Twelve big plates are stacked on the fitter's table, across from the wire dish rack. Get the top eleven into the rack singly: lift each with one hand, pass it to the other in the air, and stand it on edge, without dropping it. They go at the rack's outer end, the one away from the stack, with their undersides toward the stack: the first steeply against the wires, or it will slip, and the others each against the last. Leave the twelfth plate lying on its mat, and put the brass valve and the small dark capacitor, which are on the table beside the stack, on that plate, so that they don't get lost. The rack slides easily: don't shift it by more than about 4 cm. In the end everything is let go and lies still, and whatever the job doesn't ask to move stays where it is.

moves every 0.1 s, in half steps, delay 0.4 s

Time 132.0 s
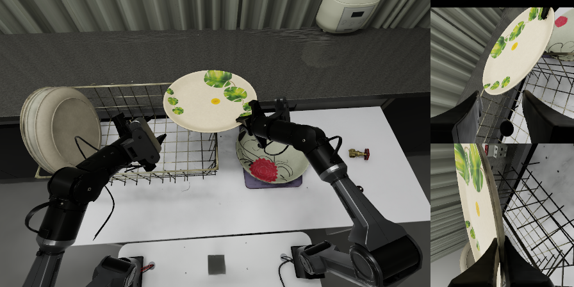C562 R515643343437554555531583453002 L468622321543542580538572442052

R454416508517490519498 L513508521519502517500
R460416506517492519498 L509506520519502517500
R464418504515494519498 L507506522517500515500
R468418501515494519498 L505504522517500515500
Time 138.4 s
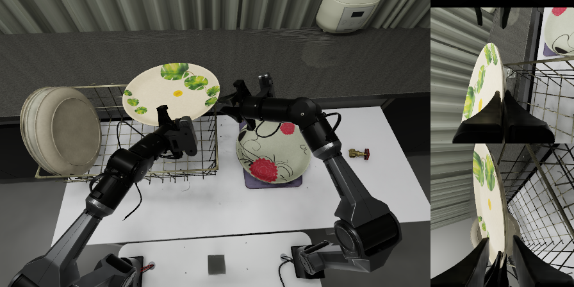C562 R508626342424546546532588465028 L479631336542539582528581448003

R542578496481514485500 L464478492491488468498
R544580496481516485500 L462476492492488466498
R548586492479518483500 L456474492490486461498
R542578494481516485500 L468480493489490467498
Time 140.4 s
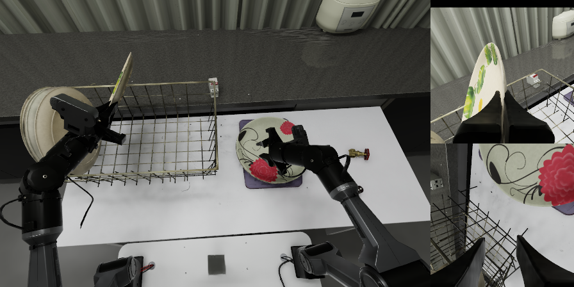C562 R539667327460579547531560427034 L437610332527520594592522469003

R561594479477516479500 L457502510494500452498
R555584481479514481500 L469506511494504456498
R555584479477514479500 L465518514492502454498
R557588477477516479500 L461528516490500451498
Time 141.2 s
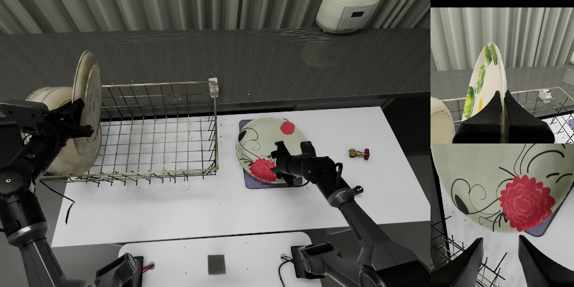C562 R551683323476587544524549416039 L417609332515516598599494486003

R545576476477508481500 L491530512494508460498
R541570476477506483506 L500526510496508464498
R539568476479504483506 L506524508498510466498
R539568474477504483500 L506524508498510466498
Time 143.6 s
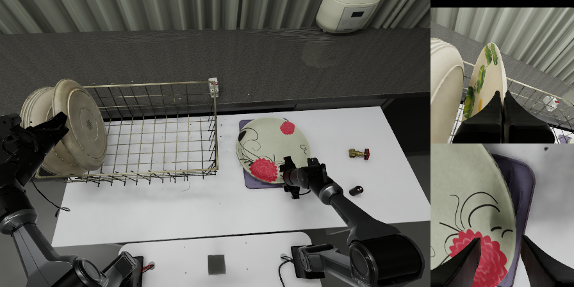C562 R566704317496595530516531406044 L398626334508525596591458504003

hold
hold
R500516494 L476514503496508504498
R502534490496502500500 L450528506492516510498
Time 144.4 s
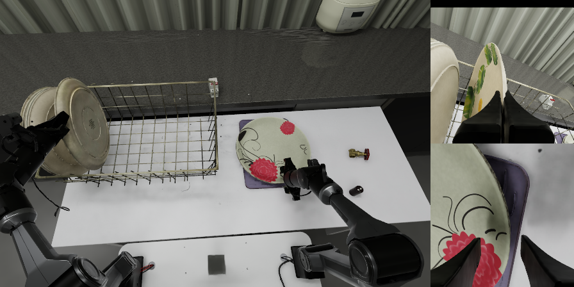C562 R566707315497596528517528405044 L397627335513526596591459499003

R500528504 L488534495496514502498
R503532476 L490522494498506502514
R506538454 L486510495500502502509
R509534438500500500500 L478510495500498500505
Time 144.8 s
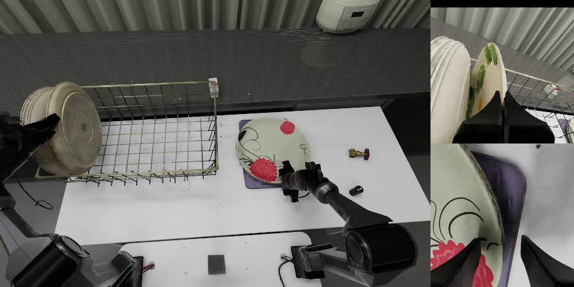C562 R566711317497595530517530406044 L388633336522532592591459492003

R512532422500500500500 L472512495498496498500
R514530411502498500500 L468508495498494498500
R515530403504498500500 L464504494496494498500
R514532413508498502492 L466500494496494500500
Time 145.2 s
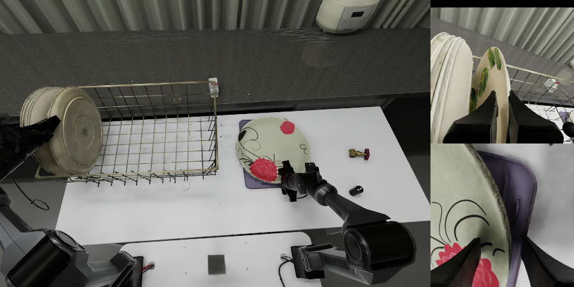C562 R566712318495592538515538409045 L386634336523531592592462490012

R512534424512500503492 L468498495496494500500
R509534440516500503481 L474498493494494502500
R506532452520500505484 L478496493494494502500
R501514472518500505477 L478482493494492502500
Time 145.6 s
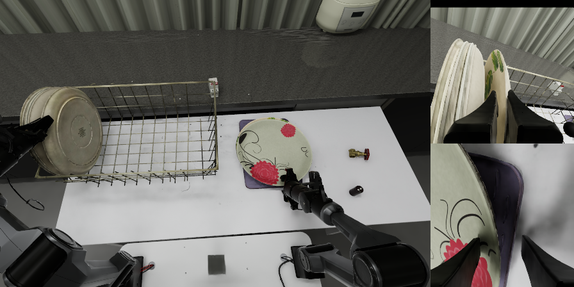C562 R567710312493584554515554417043 L381632336519530593593463493012

R498494490516498505483 L478468493492492504500
R498496490504498502488 L480450493492488502506
R499504482496498500495 L484438491492484500506
R499502484 L486434491494482496500
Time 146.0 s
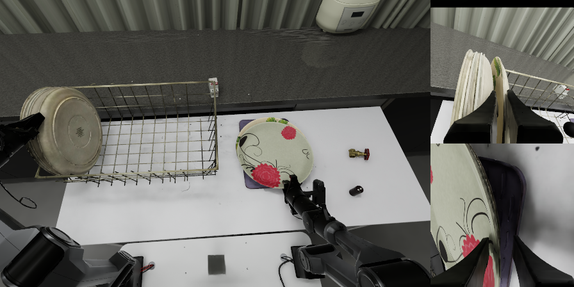C562 R567707312490569572512572432018 L377629336516531594594466495012

R499502486496498498492 L516456493496492508500
R499502488496498498492 L546478496495502520500
R499504488494498498493 L550494498495506522500
R499494488498498500493 L558498497497508526506
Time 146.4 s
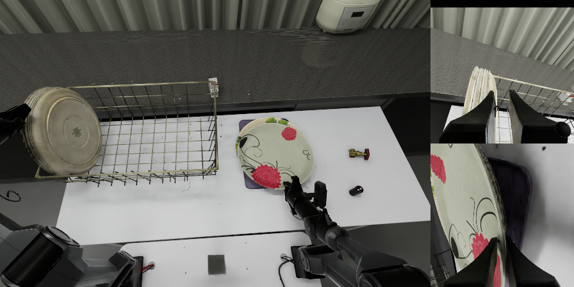C562 R568706312490567573511574434008 L375616335509532594595469502017

R498480490504498500494 L562502497499508530506
R498480490 L548506500499506526500
R498466508506502502495 L540506500499504526500
R499452524510506506500 L538508500499502526500
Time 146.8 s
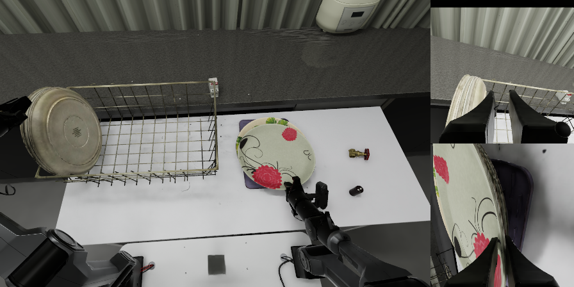C562 R568704311490566574511575435006 L384611335511532594597478496020

R498434540516508511500 L542510502499504526500
R498442538516508511500 L522510503499500520500
R496428542520508511497 L522512503499500520507
R496410550525508513498 L526516501499500522507
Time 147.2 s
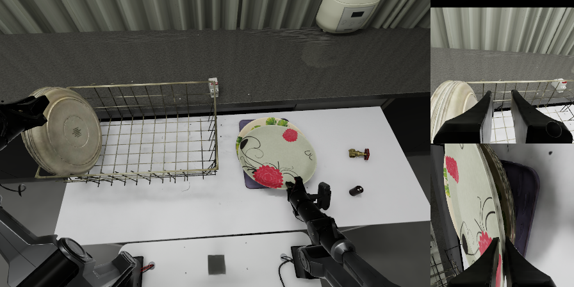C562 R568699311490564576510577437004 L396610335515533593599492487023

R495390558531508515498 L538516502501502526500
R496400554531506513498 L520514503501498520500
R491384560535504514498 L518514503501498520500
R487370561539502514498 L522516503501500522500
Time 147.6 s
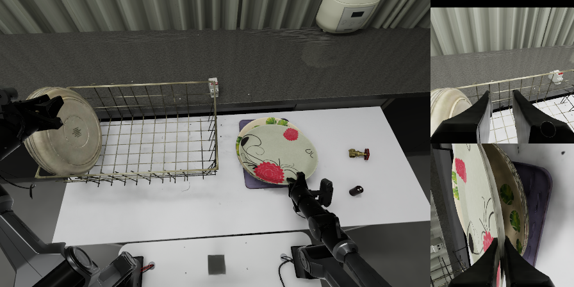C562 R568694313490563577504577437003 L406609334518534592598504480029

R483356563541502514498 L532518503501502526500
R485374555539500512498 L514518505501500520500
R480372551538496510498 L514518505501498520507
R472366549537494512498 L520520505501500522507
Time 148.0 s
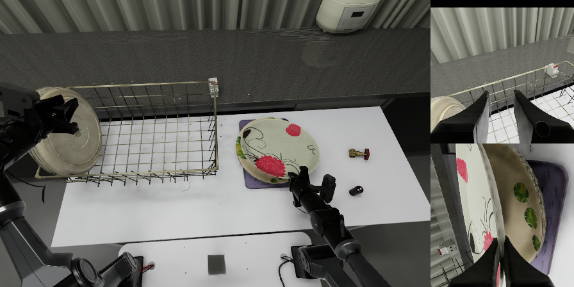C562 R568687317490561579498579439003 L415609333520534592595515474029

R466350552539492514498 L530520505503502526500
R474368547537492512498 L512518507503498520500
R468366545538488510498 L510518508503498520500
R460366542536486508498 L516520509503500522500
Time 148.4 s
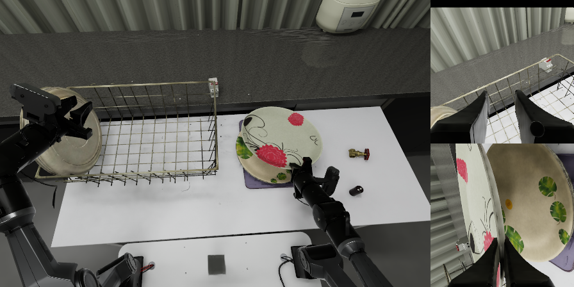C562 R566677321489556582495582443003 L424610332523535591591526467035

R454356546536484510498 L526522507505502526500
R468376543534490508498 L508520508503498522500
R464382540532488505498 L508518510505498522506
R454382542528484505498 L514520511507500524506
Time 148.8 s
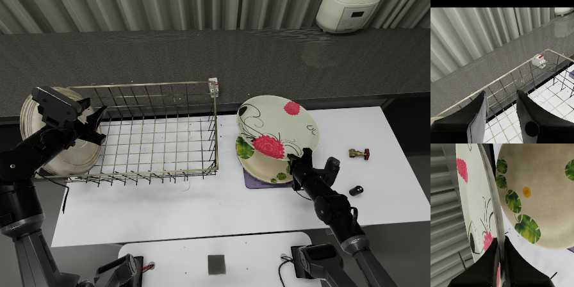C562 R561667325481552583494584447003 L432611330527536589585535460035

R442374543528480505498 L524522509509502526500
R460388538528488507498 L507518512507498520500
R456394538526488507498 L507516512507498522500
R446396540524484505498 L513516513509500524500
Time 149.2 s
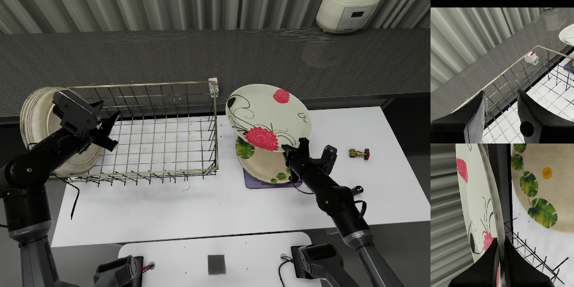C562 R553657328471549583499586449003 L440613329530537588577545454040

R432392541522478505498 L522518511511504529500
R452402534524486507498 L505514514509498520500
R448404532524486509498 L507514514511498523507
R438406535522482509498 L515516515513502525507
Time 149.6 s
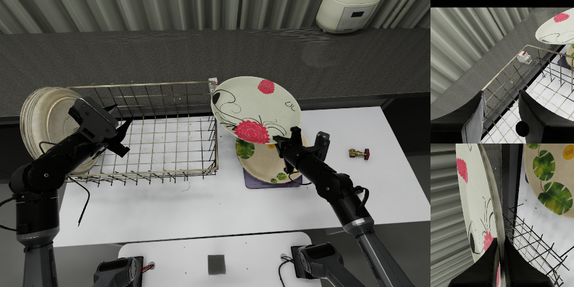C562 R545650332461548579505586450003 L448615327534538586568553450040

R424402539520478507498 L525516513515504527500
R418406536520476509498 L527516513517506527500
R414410534518474509498 L529516513519506527500
R416412534518474511498 L529514513519506527500
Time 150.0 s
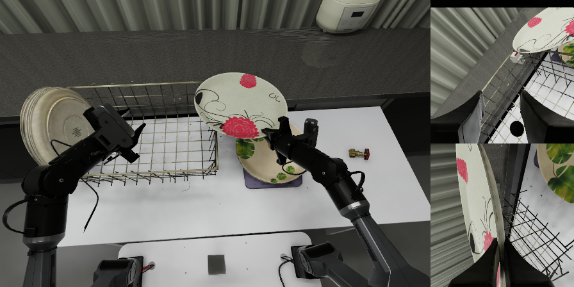C562 R535646336452549572514586451003 L455617324537540584558561446047

R412416532518474511498 L529514513519506527507
R411418530515476513498 L529512513519506527507
R415420526515476513498 L527510515521506525500
R437418517515484515498 L515504519519502519500
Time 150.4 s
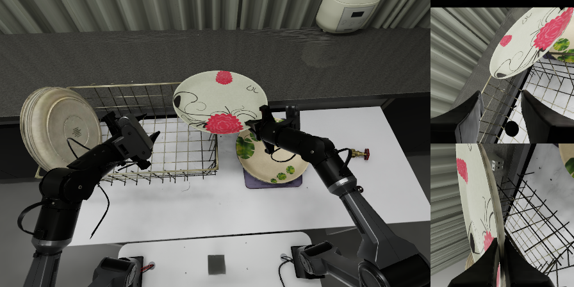C562 R522643341441553561525584452003 L464620322542541581544569443047

R447418512515488517498 L511504523519500517500
R449416510517490519498 L509502522517500515500
R449416510517492519498 L509502522517500515500
R454418506515492519498 L507502524517498513500
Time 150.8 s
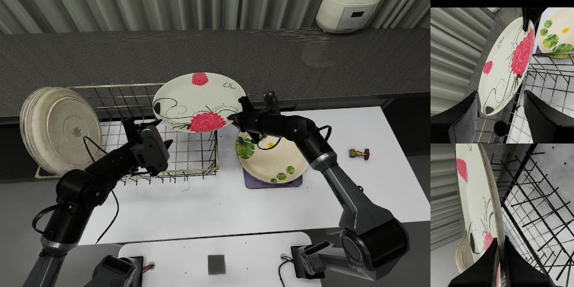C562 R510645345434556549535582454003 L471624319545543579530575442053

R460418502513494521498 L505500526517498513500
R466420500513496521498 L501500528518496511500
R468420499513496519498 L501498528518496509500
R468422497513496519498 L501498530516496509500
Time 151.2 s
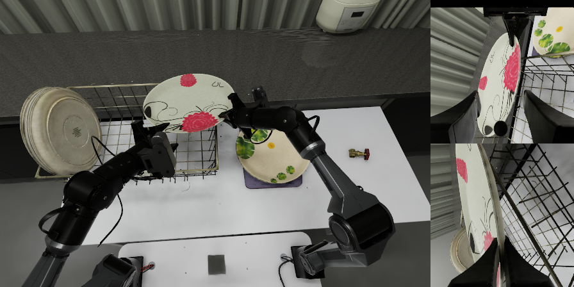C562 R504645347431557544539581456002 L474625318546544577523578442053

R468422495513496519498 L501498528516496509500
R470424495511496519498 L503498528516496509500
R476424493511498519498 L499498530516494509500
R480422491511500519498 L497498532516494507500
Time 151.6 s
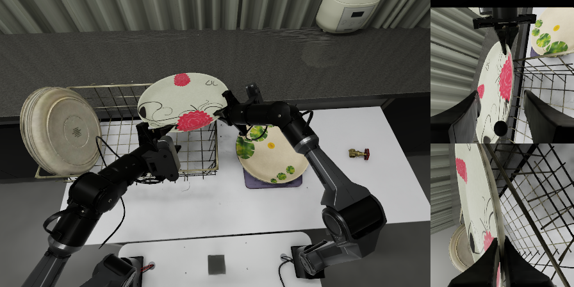C562 R501645349429557541540581457003 L476626317547544577520579443053

R484424489511500519498 L494496534516494507500
R484424489511502521498 L494494534516494507500
R486424489511502519498 L492494534514494507500
R486424489511502519498 L493494532516494507500
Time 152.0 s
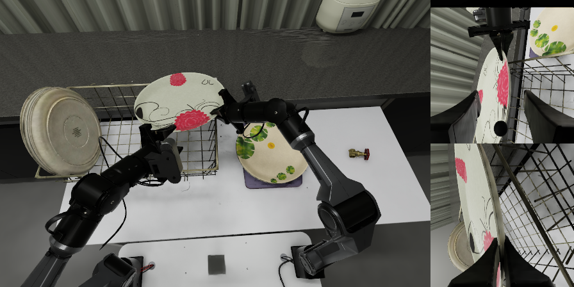C562 R499645350428557540541581458003 L477626316547544577518580443053

R488428489511502519498 L493492528514494505500
R494436494511502515498 L493490520512496503500
R498448498512504511498 L495492512508498502500
R502468504508504506498 L496496506
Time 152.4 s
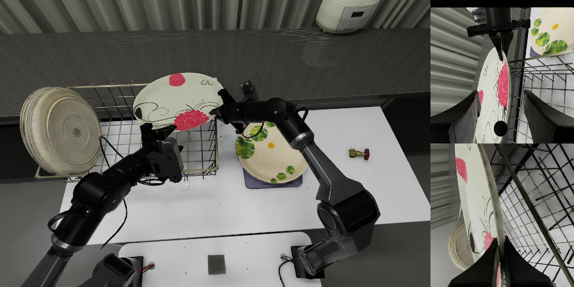C562 R498644349427556539540581458003 L477627318546544577517581444053

R502488506 L496498504
R502502504
R502506504
R502506504
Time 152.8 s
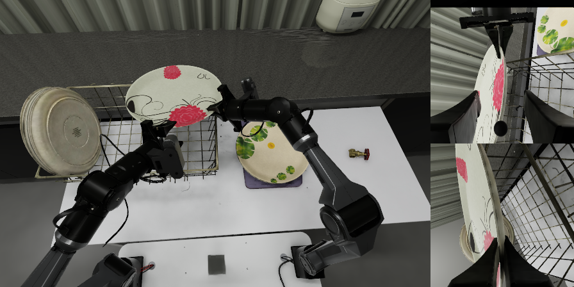C562 R496636348424550542535586462003 L477626320545540580517584448053

R502504502
R502506502
R500504502
R500504502
R500504500
R500504500
R500504500
R500504500 L513510525500500500489
R500504502 L526522549500500500489
L533526564500500500494
L533522568500500500489
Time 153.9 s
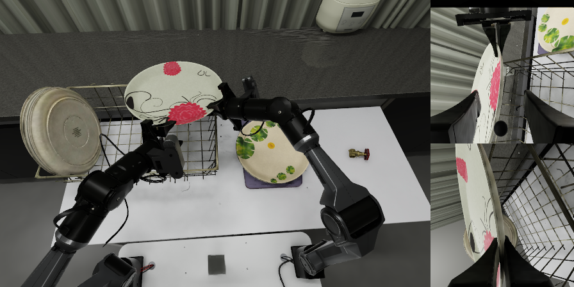C562 R496636348424549543534586462003 L477626321544540580517584449053

L533514566502500498490
L524504547504500498485
L517496531504500496489
L507484512504500496485
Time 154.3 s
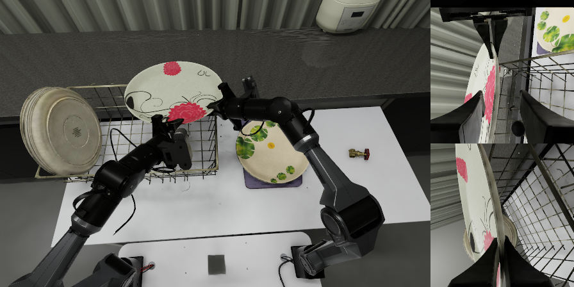C562 R496636348424549543534586462002 L482632330544543579515583446038

L502476502506500496489
L500478496504500496494
L498482494
L498482494
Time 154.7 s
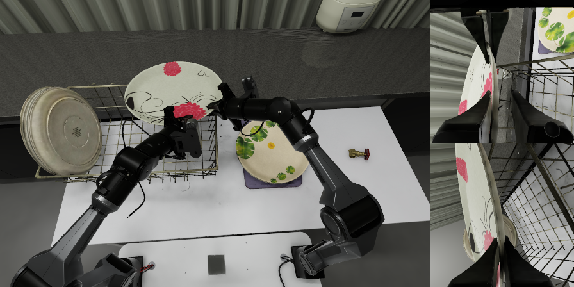C562 R496636349424549543534586461002 L485636337543544579514583446018

L498482494
L498482494502500496488
L498484494502500496488
L500490492
L500490494
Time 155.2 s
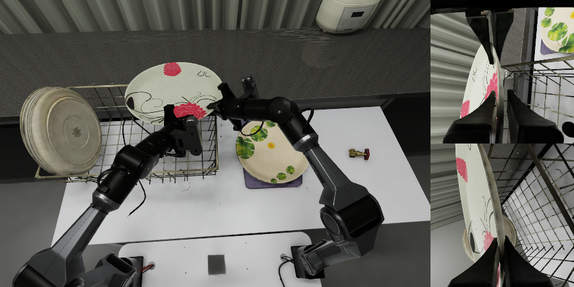C562 R496636349424549542534586461002 L485636338543543579515583447013

L500490494
R502498500500500500520 L500490496
R502498500500500500520 L502492496
R502502500500500500513 L502494498
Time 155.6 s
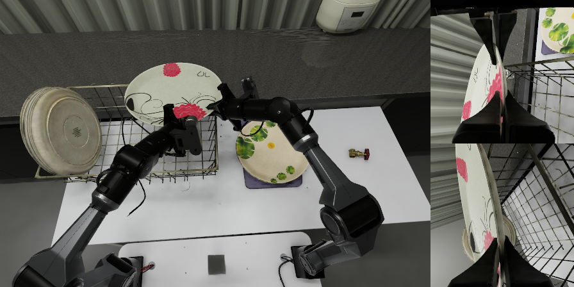C562 R496636348424550542535586462003 L484635338543543579515583447003

R502512496 L502492500
R502516496 L500494502506502502498
R502516496 L500496502
R523500483498498496505 L500496502
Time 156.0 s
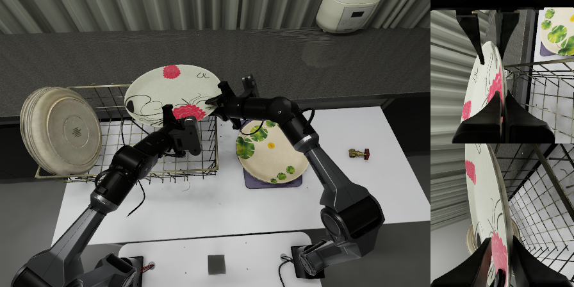C562 R496634349424547544532587463021 L484635337543543579518582445003

R546484468498498496505 L502494504
R539484472 L502492504
R544480468 L478480501499492488498
R548480464 L454468498495484474498
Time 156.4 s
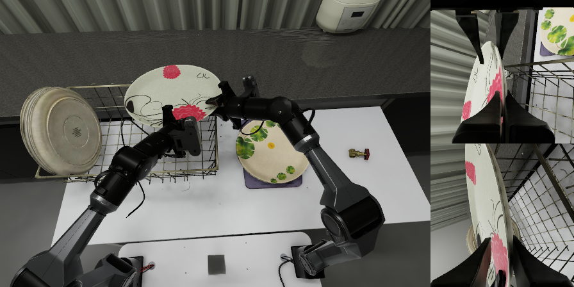C562 R497634349424548544532587462023 L484635337543543579516582446003

R554516466490502494505 L440460493492480464498
R551550470485508487505 L432462493488478459498
R535560482485508487500 L452478494489484469498
R535572486481512485500 L456484492487486469498
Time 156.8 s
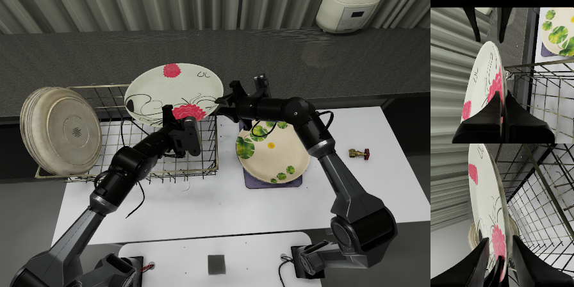C562 R506628344424548545532587463025 L483632336544541580521582447003

R543580488481514485500 L452486492485486467498
R536568492483514487500 L460490492487488473498
R538572494483514485500 L458488492487488471498
R542576492483516483500 L454486492485488467498
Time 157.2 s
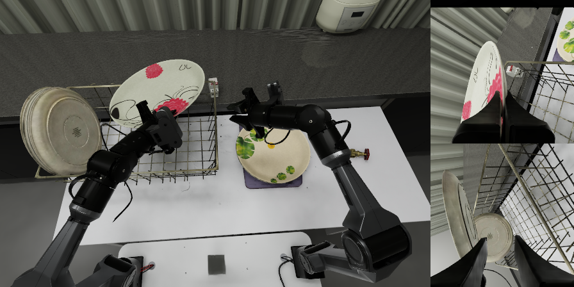C562 R513633339429553545534583457030 L473625336542534584542575449003

R538568494485514485500 L464492492487490471498
R540574494483516485500 L462490492487490467498
R546580492481516483500 L460486490488490463498
R538572494485514485500 L470494491487494467498
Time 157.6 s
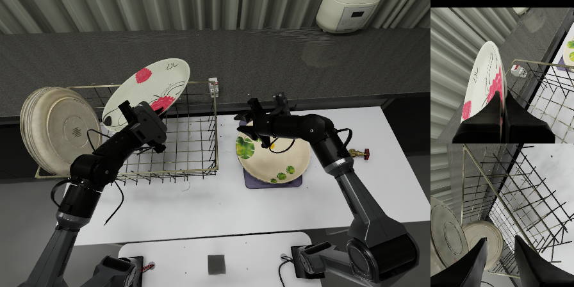C562 R519642336436561546536577448030 L465620334540531587558565451003

R542576492483514485506 L468492491488494465498
R549582490483516483506 L464490490486494461498
R540572492485514485500 L474496493485496467498
R545576490483514483500 L472492495488496463498
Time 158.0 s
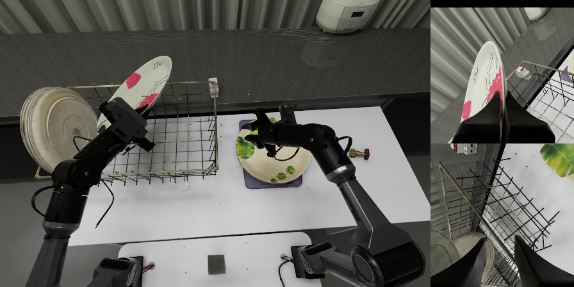C562 R526650334443568546536571439030 L456615333537526589572553455003

R549582488481516481500 L468488495488496459498
R543574490483514483500 L478488495490500461498
R547578488481514481500 L472488497490500459498
R553584486481516481500 L466486498490498455498
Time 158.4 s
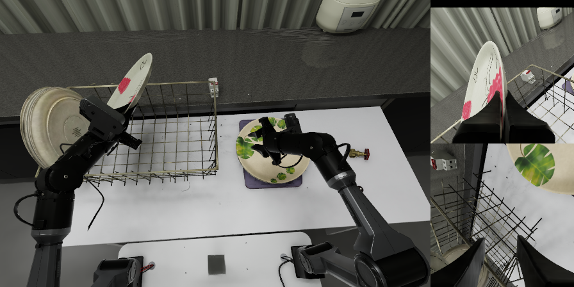C562 R531658331450574546535565432035 L449612332534522591582541460003

R547574488483512481500 L478490497492502460498
R549578484483514481500 L470492501492500458498
R553584482481514479500 L462496502492500454498
R547576484483512481500 L476502503490504457498
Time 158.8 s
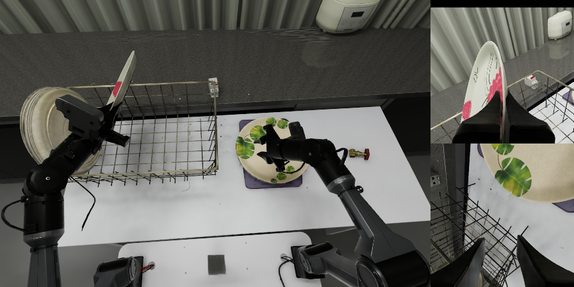C562 R538667329459580544532558425035 L440609331530519594590526466003

R551578482481512479505 L466512508488502455498
R557584481479514479505 L457524514486500451498
R551576482481512481500 L469524517488504455498
R553580478479512479500 L463534518486502455498
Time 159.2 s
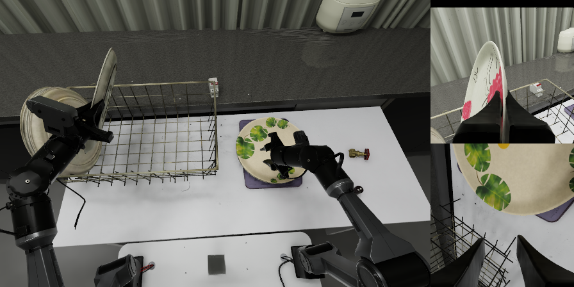C562 R544676326467585541529551419035 L430606330523514596596512475003

R555586477477512479500 L457544518484500453498
R551582476479512479500 L465544516486504455498
R553586474477512479500 L463552516486502453498
R553584474477512479500 L465554514486502453498
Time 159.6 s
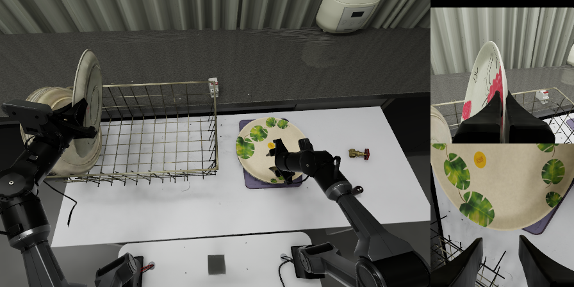C562 R550682324475588539525545414040 L420608331516514598599498484003

R553584472475510479500 L469552513486502453498
R541568476479506481500 L491538512492508462498
R535562478481504483500 L500534510494510464498
R535558478481502483500 L504532508493510468498
